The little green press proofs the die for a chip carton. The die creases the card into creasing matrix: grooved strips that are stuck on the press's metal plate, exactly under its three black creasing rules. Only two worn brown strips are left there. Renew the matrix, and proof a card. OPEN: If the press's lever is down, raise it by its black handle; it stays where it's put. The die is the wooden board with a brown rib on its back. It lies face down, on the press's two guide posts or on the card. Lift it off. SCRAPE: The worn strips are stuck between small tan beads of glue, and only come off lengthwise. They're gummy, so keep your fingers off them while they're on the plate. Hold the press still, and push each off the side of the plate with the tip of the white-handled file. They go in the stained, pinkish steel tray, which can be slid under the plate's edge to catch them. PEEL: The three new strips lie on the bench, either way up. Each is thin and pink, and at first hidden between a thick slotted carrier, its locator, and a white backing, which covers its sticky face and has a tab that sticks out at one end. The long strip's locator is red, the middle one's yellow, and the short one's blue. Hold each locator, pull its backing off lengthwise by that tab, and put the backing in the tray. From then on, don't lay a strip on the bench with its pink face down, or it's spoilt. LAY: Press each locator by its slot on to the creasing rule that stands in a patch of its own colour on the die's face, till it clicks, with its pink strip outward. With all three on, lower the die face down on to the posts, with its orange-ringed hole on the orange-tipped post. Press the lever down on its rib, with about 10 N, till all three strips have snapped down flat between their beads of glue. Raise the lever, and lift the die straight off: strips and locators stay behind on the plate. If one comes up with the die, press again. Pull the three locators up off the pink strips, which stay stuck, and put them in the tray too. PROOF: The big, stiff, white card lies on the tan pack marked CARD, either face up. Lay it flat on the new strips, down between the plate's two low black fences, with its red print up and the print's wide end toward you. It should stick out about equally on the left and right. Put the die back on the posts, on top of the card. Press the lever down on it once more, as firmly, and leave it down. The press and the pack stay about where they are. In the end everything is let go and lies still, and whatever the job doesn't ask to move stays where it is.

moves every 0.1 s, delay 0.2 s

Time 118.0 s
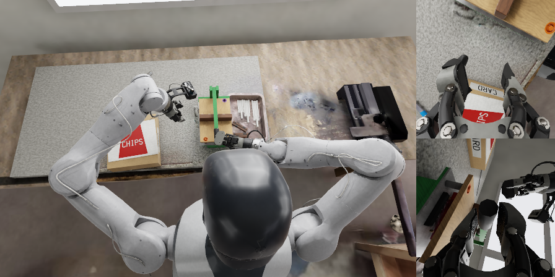C570 R508720332407521530475403491028e616648290 L472714356530594516546500411045e409656281

R504517497497501496500
R504517498497501495500
R504517498497500495500
R504517497497500495500
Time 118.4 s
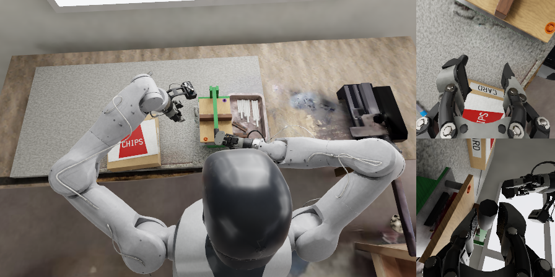C570 R508720332407521530475403491028e616649290 L472714356530594516546500411045e409656281

R504517497497500495500
R504517498498501495500
R504504498492503498500
R504491499486506500500
